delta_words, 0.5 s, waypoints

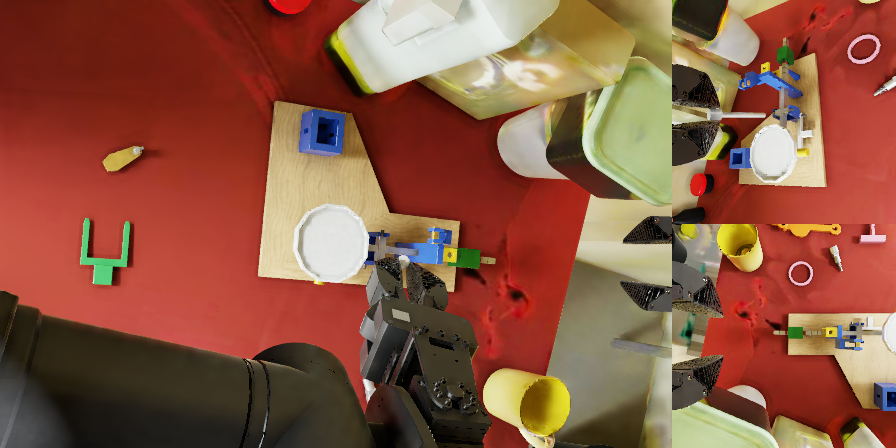R 583 617 -31, -6 100 0, 9 0 100, 38. L 323 644 -35, 33 84 42, -93 23 28, 11. Camera 868, 37 93 1, 93 -37 0

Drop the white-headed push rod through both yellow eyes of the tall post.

R right 0 open 1 L right 28 up 21 near 5 tipaway 5 cw 3 tipright 1 close 11
